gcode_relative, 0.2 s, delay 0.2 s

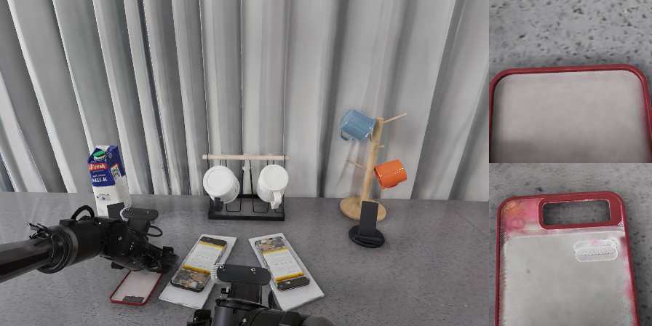R 328 -5 38, 61 -2 -79, -5 -100 -2, 99. L 511 205 19, 60 -9 -80, -14 -99 0, 76. Camera 5 -8 476, 92 0 -39, 0 -100 0

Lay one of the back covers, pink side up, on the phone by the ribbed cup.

T1 G91 G1 X-0.9 Y0.2 Z-2.9 A-0.2 B0.0 C-0.1 S99.5
T2 G91 G1 X0.1 Y-0.8 Z3.6 A-0.2 B0.1 C0.0 S69.8
